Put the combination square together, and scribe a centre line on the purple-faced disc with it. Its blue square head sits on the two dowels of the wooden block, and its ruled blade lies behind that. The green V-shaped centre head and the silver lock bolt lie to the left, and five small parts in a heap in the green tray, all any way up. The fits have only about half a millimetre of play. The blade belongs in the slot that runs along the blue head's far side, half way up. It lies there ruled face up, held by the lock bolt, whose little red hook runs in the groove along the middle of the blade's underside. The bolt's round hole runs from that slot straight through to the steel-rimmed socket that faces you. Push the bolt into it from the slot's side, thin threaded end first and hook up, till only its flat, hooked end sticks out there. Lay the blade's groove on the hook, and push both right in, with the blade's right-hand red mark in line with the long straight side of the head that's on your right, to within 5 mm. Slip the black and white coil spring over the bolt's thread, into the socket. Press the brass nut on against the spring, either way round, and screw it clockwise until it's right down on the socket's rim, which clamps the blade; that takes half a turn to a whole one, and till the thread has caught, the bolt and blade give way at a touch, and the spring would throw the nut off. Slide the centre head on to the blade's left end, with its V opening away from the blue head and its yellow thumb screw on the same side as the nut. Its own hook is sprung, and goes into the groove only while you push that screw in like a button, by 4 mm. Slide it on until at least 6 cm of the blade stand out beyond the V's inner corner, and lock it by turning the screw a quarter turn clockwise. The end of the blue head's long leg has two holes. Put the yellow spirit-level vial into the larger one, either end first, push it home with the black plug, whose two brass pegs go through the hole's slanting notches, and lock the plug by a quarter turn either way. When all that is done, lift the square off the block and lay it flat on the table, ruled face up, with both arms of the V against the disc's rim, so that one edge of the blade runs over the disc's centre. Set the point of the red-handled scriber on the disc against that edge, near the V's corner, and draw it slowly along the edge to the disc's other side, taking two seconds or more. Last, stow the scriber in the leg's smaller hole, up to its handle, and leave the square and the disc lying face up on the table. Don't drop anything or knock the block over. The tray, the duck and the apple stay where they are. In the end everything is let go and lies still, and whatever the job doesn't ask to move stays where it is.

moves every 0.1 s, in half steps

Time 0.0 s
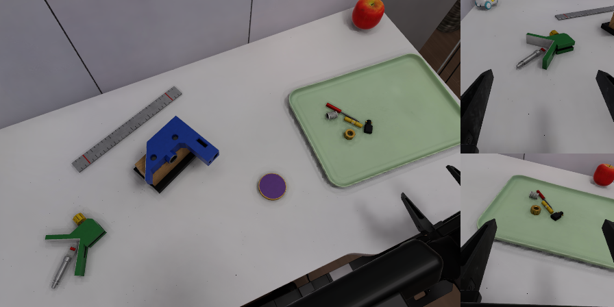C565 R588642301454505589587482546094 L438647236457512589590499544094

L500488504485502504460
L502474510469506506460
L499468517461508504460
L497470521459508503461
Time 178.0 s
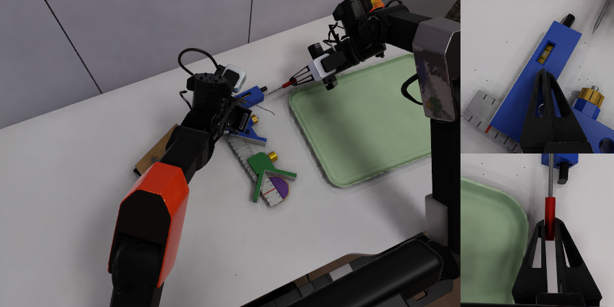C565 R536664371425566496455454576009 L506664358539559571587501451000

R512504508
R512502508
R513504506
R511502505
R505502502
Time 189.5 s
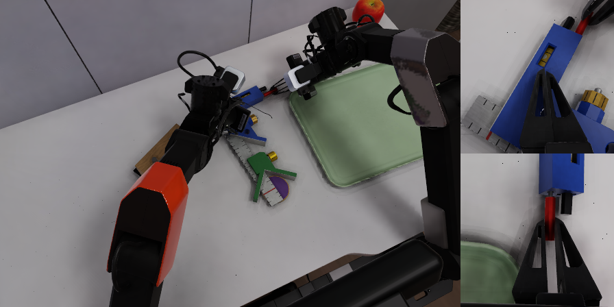C565 R525669368426567498457455578009 L506664359541556572586502450000

R488498492 L501506498
R486498492 L501506498
R487498494 L501504498
R487498494 L501506498
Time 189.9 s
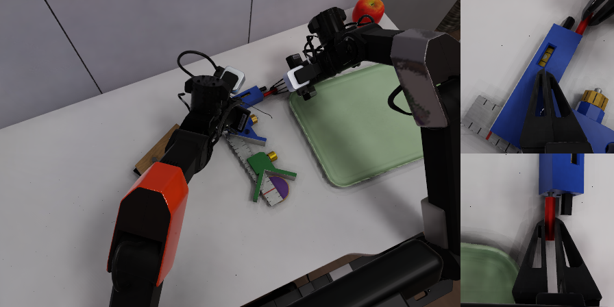C565 R525669368426568499457454578009 L506664359541556572586502450000

R488498492 L501506498
R490500493 L501506498
R491498496 L501506498
R495498498 L503506499
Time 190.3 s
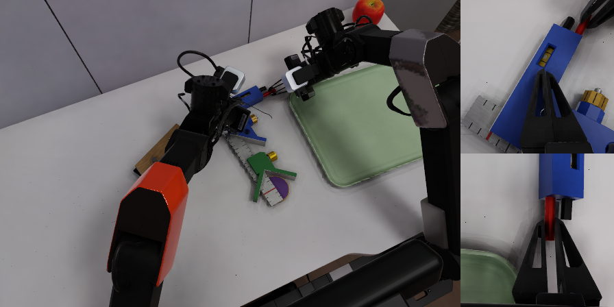C565 R524669368426568499457454578009 L506664359541556572587502450000

R497500497 L503506499
R497500497 L501506498
R496498498 L501506498
R496498498 L501506498
R497500497 L503506499
R497500497 L503506499
L501506498
R496498498500498500514 L500476496
R496498498500498500510 L501446494502500501500
R501502498498500499507 L499418493
R510502507 L502414501510500498500
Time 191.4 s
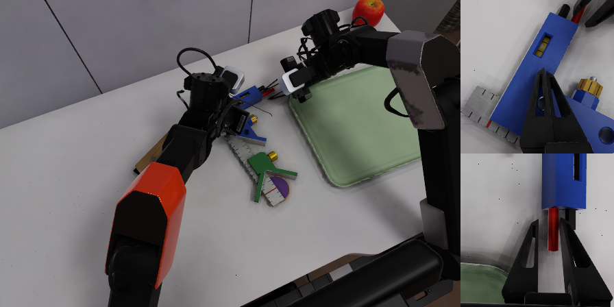C565 R522669366426567497455454577018 L504664356539562568587500450000

R510502507 L492406488515500496500
R508500506 L485402467515500496500
R506500505 L478396452513500495500
R505500504 L487406476516500494500
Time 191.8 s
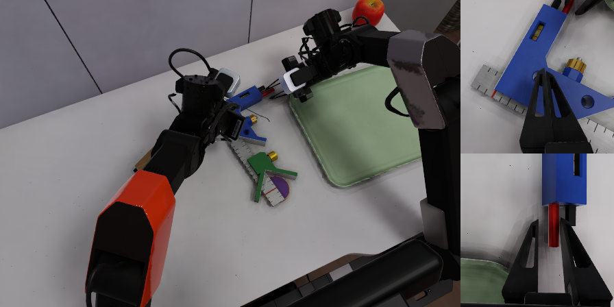C565 R522669366426568497456455577018 L501657349538563568587501450000

L495424498518500495500
L503442508516500494500
R511474490 L503456508513500495500
R524448482 L503454508512500497500
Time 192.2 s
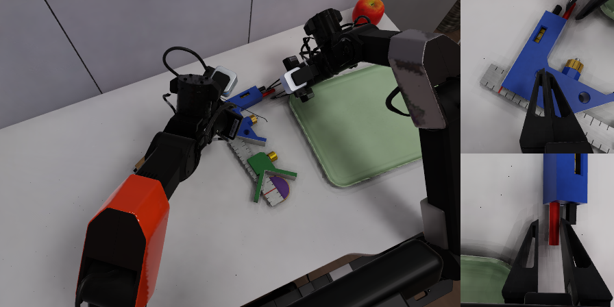C565 R524668366427568496456456578018 L501654348539561570587501450000

R520448485 L503452508512500497500
R521442492 L504462506509500495500
R523446493504500502500 L502472505508500497500
R523450497 L501486503
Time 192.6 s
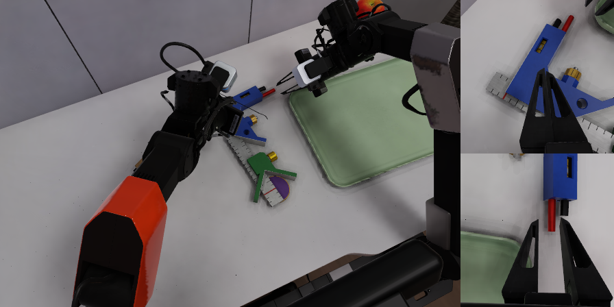C565 R529659364427568497456457579018 L501649349539557572587502451000

R513464500
R513470501
R515476500
R518478504
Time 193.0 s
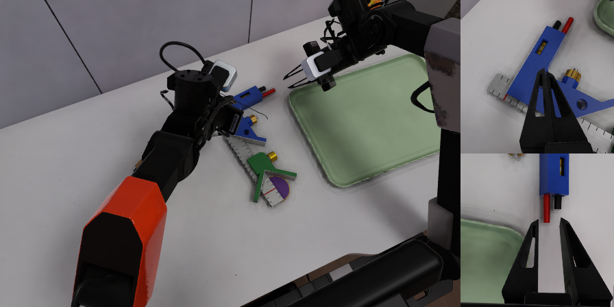C565 R532654364427568498456456578018 L501649349540557572587502451000

R514480502
R510482502
R510482502
R510484502
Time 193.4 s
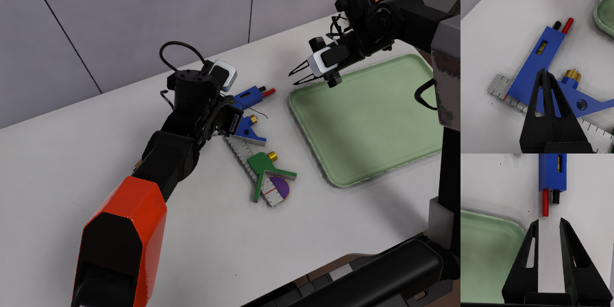C565 R534652364427568498456456578018 L501649349540556572587502451000

R510484502
R508486502
R504490500
R500494500
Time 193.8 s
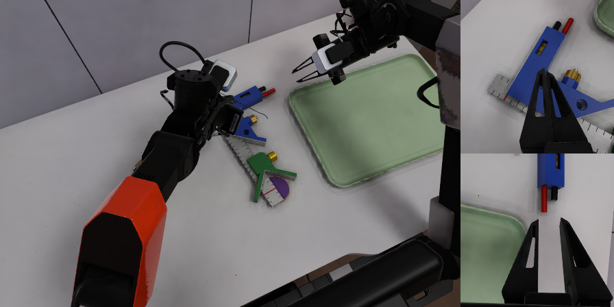C565 R535650365427568498456456578018 L501649349540556572587502451000

R498496499
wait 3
L500500500500500500540
L500500500500500500540
L500500500500500500529
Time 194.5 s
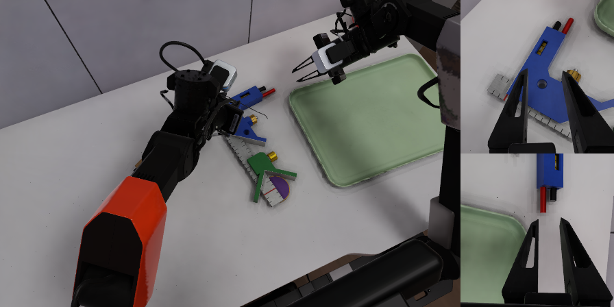C565 R535650365427568498456455578018 L501649349540556572587502451034

L500500500500500500510
hold
hold
hold
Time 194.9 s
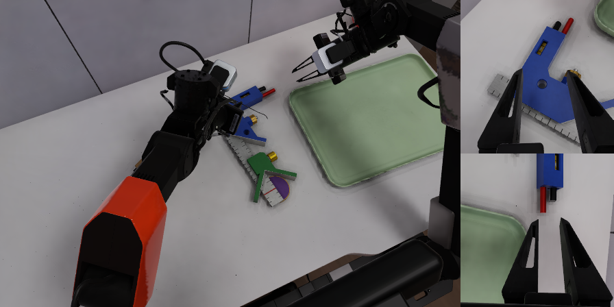C565 R535650365427568498456455578018 L501649349540556572587502451039

hold
hold
hold
hold
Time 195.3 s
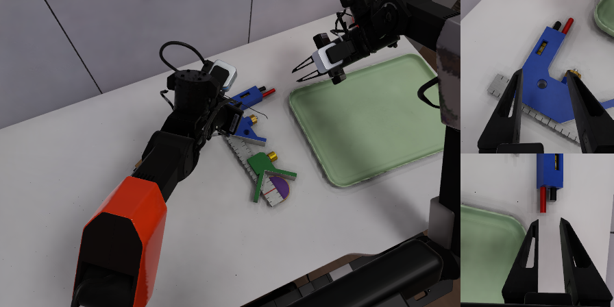C565 R535650365427568498456455578018 L501649349540556572587502451039

hold
hold
hold
hold
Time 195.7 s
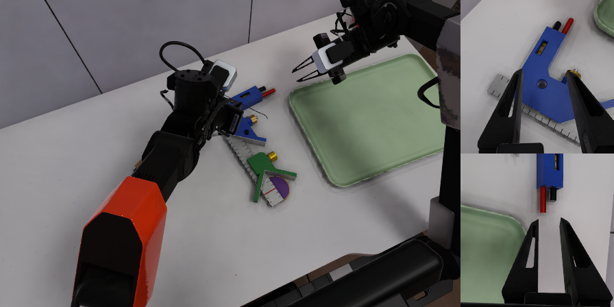C565 R535650365427568498456455578018 L501649349540556572587502451039

hold
hold
hold
hold
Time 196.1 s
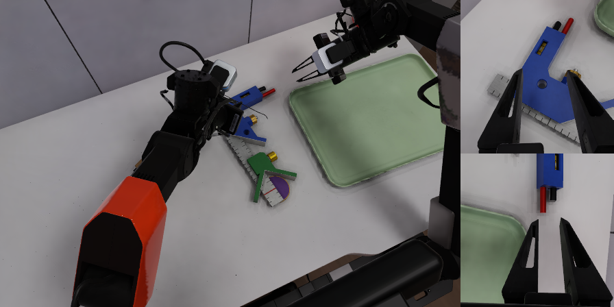C565 R535650365427568498456455578018 L501649349540556572587502451039

done
